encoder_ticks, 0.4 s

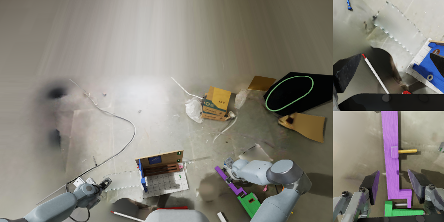R joints 17 48 -116 76 96 -25 1, 393 -366 61, 3 -3 -100, 58 -81 4, 47. L joints 79 9 0 -123 -152 -9 -35, 299 378 252, 27 -1 -96, 73 -65 21, 100. Camera 41 14 1564, 50 2 -87, 1 -100 -2
2240,2596,724,2917,3143,1759,2062,47,2943,2149,2047,648,319,1950,1653,100

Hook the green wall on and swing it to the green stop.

2243,2503,711,3008,3260,1836,2169,52,2943,2149,2047,648,319,1950,1653,101
